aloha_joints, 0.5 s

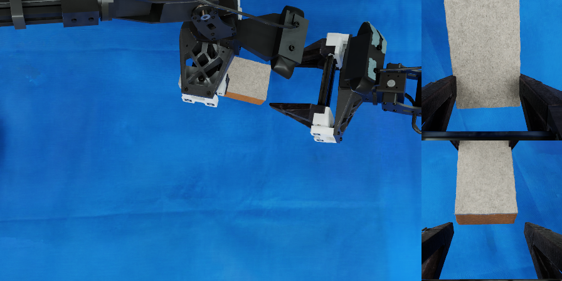R joints -12 1 62 0 -42 -1, 81 -85 102, 19 91 -37, 98 -20 2, 63. L joints 13 21 -6 -2 70 25, 96 14 123, -2 -10 -99, -98 21 -1, 51. Camera -168 22 776, 23 0 -97, 1 -100 1
[0.224, 0.360, -0.098, -0.040, 1.224, 0.444, 0.80, -0.204, 0.022, 1.079, 0.001, -0.736, -0.021, 0.99]

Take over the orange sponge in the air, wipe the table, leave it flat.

[0.224, 0.360, -0.098, -0.040, 1.224, 0.444, 0.76, -0.207, 0.083, 0.972, -0.018, -0.671, -0.005, 0.99]
